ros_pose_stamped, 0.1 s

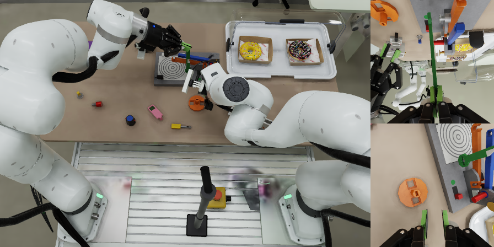R 362 -50 90, 49 15 -86, 86 -27 44, 27. L 482 34 200, 0 -87 -50, 100 0 0, 6. Camera -208 25 1051, 42 1 -91, 2 -100 0
right_pose: {position: {x: 0.3624, y: -0.0499, z: 0.0904}, orientation: {x: 0.758, y: 0.597, z: 0.246, w: 0.096}}
right_gripper: {position: 0.0272}
left_pose: {position: {x: 0.4824, y: 0.0340, z: 0.2004}, orientation: {x: 0.611, y: 0.612, z: -0.355, w: 0.354}}
left_gripper: {position: 0.0060}

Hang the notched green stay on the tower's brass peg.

right_pose: {position: {x: 0.3624, y: -0.0499, z: 0.0903}, orientation: {x: 0.758, y: 0.597, z: 0.246, w: 0.095}}
right_gripper: {position: 0.0271}
left_pose: {position: {x: 0.4873, y: 0.0347, z: 0.2004}, orientation: {x: 0.617, y: 0.606, z: -0.345, w: 0.365}}
left_gripper: {position: 0.0005}
